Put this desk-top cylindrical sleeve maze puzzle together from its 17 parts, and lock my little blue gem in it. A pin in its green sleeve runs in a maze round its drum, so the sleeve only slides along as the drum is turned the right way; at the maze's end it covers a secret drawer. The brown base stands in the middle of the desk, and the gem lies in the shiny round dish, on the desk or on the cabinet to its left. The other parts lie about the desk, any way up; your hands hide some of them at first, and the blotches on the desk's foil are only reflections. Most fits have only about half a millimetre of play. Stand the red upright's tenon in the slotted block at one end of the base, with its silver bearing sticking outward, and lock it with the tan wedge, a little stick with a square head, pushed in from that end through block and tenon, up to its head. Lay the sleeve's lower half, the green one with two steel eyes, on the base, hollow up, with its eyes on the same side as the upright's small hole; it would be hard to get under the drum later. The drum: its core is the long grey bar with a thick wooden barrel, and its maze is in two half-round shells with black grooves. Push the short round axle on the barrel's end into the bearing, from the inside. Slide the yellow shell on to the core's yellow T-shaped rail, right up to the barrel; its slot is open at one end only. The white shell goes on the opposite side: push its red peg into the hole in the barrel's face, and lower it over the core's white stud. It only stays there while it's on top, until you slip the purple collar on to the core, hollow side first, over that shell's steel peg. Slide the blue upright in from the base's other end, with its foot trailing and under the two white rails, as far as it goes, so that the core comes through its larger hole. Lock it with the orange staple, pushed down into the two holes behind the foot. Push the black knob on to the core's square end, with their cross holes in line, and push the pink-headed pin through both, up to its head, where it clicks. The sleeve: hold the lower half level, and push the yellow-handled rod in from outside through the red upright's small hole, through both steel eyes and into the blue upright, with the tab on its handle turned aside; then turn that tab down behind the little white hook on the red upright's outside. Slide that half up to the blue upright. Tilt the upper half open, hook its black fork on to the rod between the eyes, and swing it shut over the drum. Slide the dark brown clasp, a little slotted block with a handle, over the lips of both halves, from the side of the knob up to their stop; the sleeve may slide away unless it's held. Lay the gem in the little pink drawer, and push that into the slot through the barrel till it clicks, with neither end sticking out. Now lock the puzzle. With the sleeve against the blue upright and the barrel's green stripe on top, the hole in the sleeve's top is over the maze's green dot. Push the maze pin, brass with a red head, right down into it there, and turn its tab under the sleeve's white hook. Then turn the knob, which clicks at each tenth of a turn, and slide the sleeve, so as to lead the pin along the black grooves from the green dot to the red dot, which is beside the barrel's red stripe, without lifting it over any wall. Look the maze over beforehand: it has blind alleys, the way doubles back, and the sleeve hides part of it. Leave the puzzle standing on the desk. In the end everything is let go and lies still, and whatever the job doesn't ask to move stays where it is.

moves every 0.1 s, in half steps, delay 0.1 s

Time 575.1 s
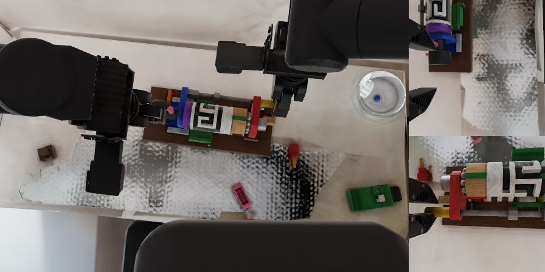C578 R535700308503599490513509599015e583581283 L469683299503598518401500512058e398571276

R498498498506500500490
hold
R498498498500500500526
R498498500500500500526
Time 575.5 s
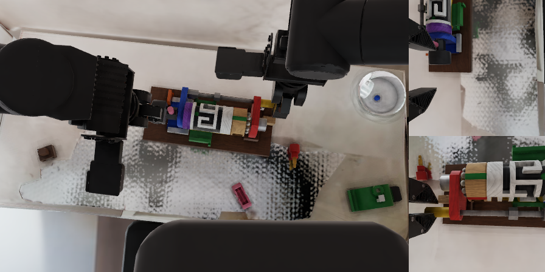C578 R535700308503600494513505599016e584582283 L469683299503598518401500512058e398571276

R498500500500500500522
R500500500500500500509
hold
hold
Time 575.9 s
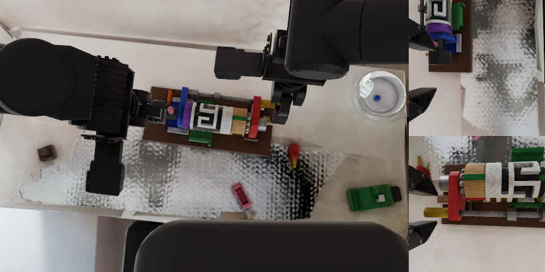C578 R535700308503600494513505599039e584581283 L469683299503598518401500512058e398571276

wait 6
R513460489512498497500
R526418478525498494500
R535436465517494493522
R542478457505490492522
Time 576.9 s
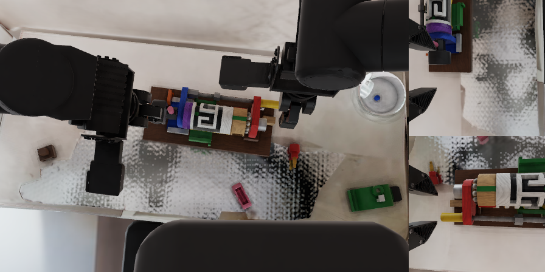C578 R539692305506600504512495599042e589578281 L469683299503598518401500512058e398571276

R552502446497490490517
R537502461499494492506
R537502465499494492500e506480494
R546506454499492490500e509478493
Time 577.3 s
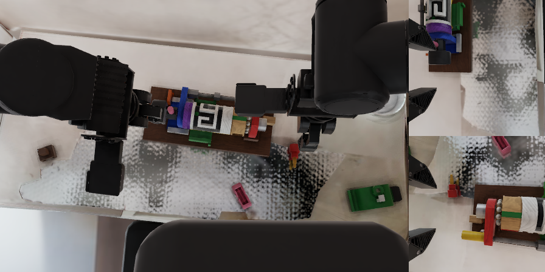C578 R547691296511599504506495600061e594576278 L469683299503598518401500512058e398571276

R558506448499490488500
R539504463499494492500
R539504463499494492500
R546504454499492490500
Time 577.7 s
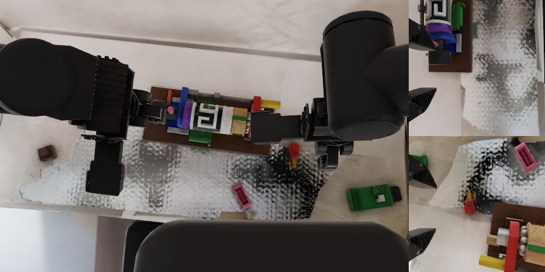C578 R555692288518598505500495600061e596574277 L469683299503598518401500512058e398571276

R555506442497492488500e504484494
R537504461497494492500e496478500
R539502465499494492500
R546504458499492490500
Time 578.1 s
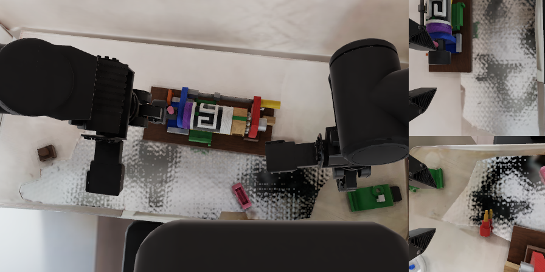C578 R564693279524597505494496600061e597572276 L469683299503598518401500512058e398571276

R553506444497492490500
R537506459497494492500e498492500
R533504463496496494500e490488503
R530502474500494494500
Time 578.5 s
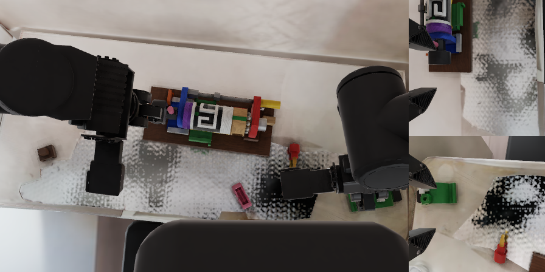C578 R571694270529596504490498599061e598573276 L469683299503598518401500512058e398571276

R530502472498494494500
R522502476498496494500
R518502479
R515502483498498496500e490494505
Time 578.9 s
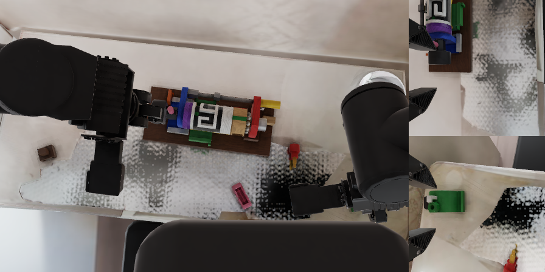C578 R576694266532595505487499599061e598572276 L469683299503598518401500512058e398571276

R515502485e488490505
R513500489500496496500
R513500491
R511500489
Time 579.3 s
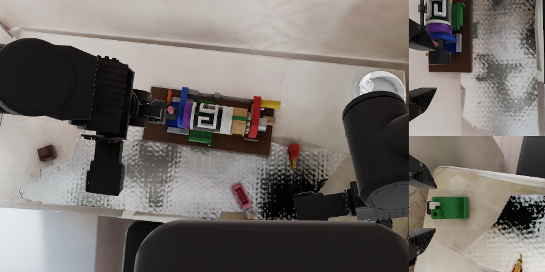C578 R579695263534594506485499599061e596572277 L469683299503598518401500512058e398571276

R511500489
R507500493
R504500498e492498503
Re492496503
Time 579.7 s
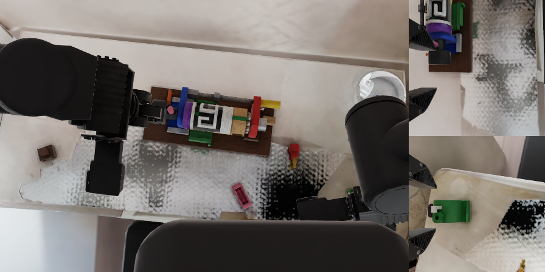C578 R580695262534594506485500599061e597572276 L469683299503598518401500512058e398571276

hold
hold
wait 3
R506520500
R512538501
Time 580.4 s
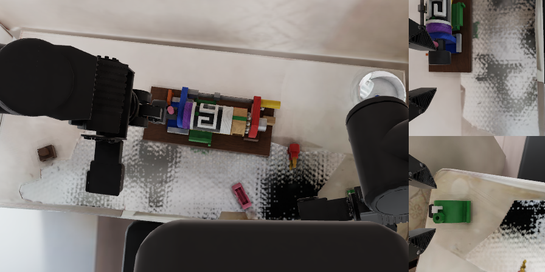C578 R580696263534594506485499599061e596571277 L469683299503598518401500512058e398571276

R516542497
R512526495
R510520497
R508522499
